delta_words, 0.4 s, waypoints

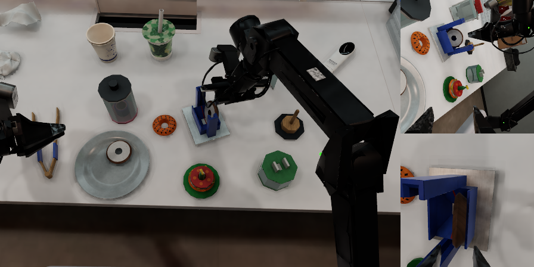R 64 639 427, -37 93 6, 89 33 31, 27. L -269 550 293, 86 33 39, 42 -89 -17, 34. Camera 737, 2 88 47, 100 -2 0

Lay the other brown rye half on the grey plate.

R left 13 down 36 away 3 tipaway 0 close 1 L right 0 tipaway 0 close 1
